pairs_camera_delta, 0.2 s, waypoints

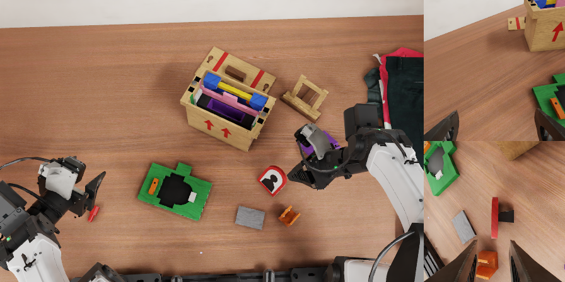R 193 73 821, -58 24 77, 68 -38 63, 30. L -271 60 775, 36 -60 72, 89 45 -8, 71. Camera 896, 0 -36 -93

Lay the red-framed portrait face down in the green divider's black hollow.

R: position x=-9 y=+4 z=+16 rotation rx=+0.1 ry=+0.8 rz=+0.8 grip=+1 | L: position x=+15 y=-11 z=-3 rotation rx=-1.0 ry=-0.7 rz=+8.7 grip=+10
